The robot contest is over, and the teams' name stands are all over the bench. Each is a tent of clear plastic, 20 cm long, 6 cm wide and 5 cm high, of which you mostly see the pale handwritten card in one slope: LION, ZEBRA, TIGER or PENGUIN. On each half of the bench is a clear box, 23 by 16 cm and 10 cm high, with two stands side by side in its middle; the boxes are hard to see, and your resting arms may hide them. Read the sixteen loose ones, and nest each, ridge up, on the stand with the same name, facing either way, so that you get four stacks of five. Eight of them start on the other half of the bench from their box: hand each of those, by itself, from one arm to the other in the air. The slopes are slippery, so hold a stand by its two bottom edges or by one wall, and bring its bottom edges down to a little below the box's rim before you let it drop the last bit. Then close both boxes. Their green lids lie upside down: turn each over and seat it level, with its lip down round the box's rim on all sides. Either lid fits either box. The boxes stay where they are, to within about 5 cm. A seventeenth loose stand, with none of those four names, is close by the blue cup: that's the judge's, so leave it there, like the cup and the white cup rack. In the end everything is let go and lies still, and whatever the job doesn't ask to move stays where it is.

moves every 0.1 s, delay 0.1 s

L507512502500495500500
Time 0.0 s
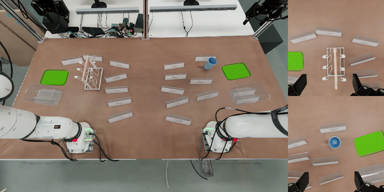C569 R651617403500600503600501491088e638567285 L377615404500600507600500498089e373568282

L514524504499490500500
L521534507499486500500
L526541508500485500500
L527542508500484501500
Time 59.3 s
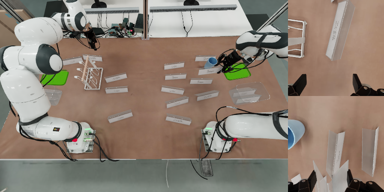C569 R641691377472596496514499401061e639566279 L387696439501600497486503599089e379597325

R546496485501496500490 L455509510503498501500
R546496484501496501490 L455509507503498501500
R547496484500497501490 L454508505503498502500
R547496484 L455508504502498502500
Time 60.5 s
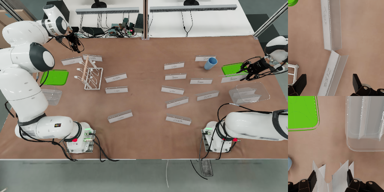C569 R681691361472596496515501401061e646566277 L346704439501600498481502598089e365600327

R552502485 L455509489502498501500
R552503484499497500490 L454509489502498502500
R553504483499497500490 L454510489502498502500
R552504483498497500490 L455509490502498502500
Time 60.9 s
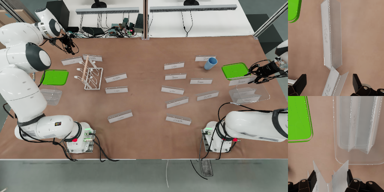C569 R694691355472596497515502401061e648566277 L332707436502600498479503598089e360601327

R552504482498497500490 L459508491502498502500
R552503481498497500490 L463507492502498502500
R552503481498497500490 L466507493502499502500
R553503480498498500490 L472505495
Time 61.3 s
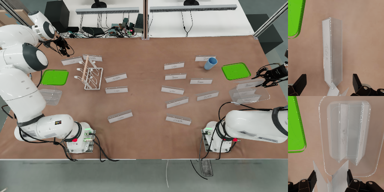C569 R706692349472596498516502401061e651567279 L320709433502600498478503597089e356602327

R553504479498498500490 L477504497e501501501
R553504479497497500490 L480503498502499502500e502501501
R550513480497497500490 L486501500502499503500
R547522482497497500490 L491500502502499503500
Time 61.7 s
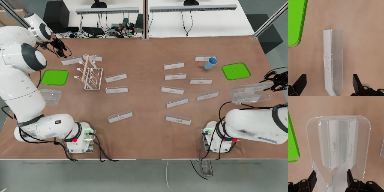C569 R719692342472596498515502401061e654568282 L314711430503600498477503597089e354602327

R543528484498497501490 L495499503502500503500
R533536491498497501490 L496499503502500503500
R525539499 L496499503502500503500
R519538505 L496499503501500503500
